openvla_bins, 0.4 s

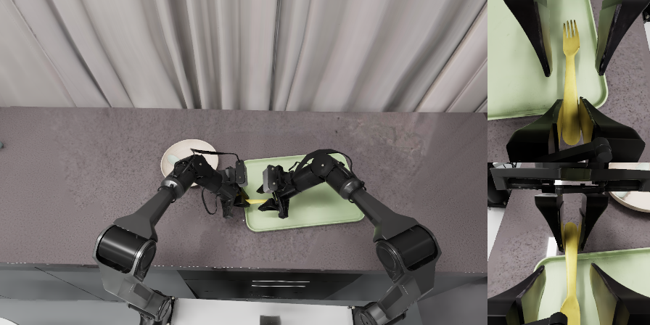R 53 107 874, -70 43 57, -3 -82 57, 50. L 0 117 891, 59 46 66, 1 82 -58, 18. Camera 878, 0 -56 -83

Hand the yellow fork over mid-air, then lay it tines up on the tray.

127 129 129 129 128 128 101 128 128 128 128 128 128 36
